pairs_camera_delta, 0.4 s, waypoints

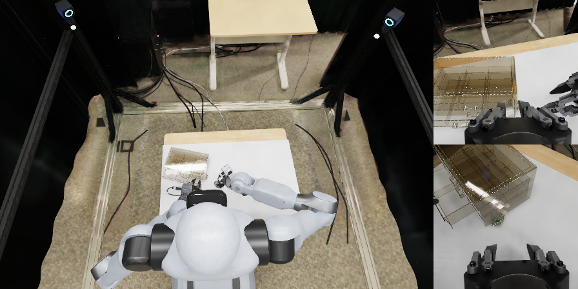R 9 197 1440, -34 7 94, 75 -58 32, 54. L -100 187 1343, 18 -33 93, 97 19 -12, 22. Camera 1429, 0 -47 -88

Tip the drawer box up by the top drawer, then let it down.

R: position x=-8 y=-2 z=+8 rotation rx=-0.3 ry=+0.3 rz=-0.8 grip=-2 | L: position x=+4 y=+2 z=+11 rotation rx=-0.1 ry=-0.1 rz=+0.1 grip=-1
